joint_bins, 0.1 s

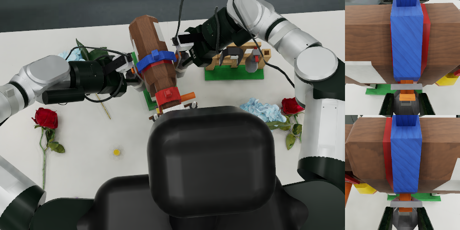R joints -91 -41 86 -47 36 -64 -7, 444 -43 234, -16 66 -73, 97 24 0, 31. L joints -81 71 -95 -91 -13 -24 12, 402 122 226, 20 -75 -63, -97 -25 0, 31. Camera 60 26 1192, 22 -2 -98, -8 -100 0

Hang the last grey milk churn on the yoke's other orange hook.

128 128 128 127 128 128 128 0 128 128 128 128 128 128 128 0
